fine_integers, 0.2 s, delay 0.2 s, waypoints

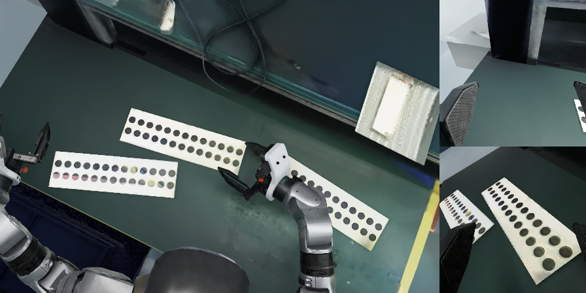R 287 5 80, 39 88 -28, 79 -47 -39, 82. L 238 392 182, 96 5 -26, 6 -100 1, 82. Camera 101 -6 959, 22 5 -97, 24 -97 0
28697,549,7972,-18660,-7161,-10598,8220,23839,39189,18206,-24706,-819,-18981,8220

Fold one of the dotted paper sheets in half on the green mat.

24572,12899,7927,-16733,-11539,-9786,8220,23809,39244,18257,-24681,-844,-19034,8220
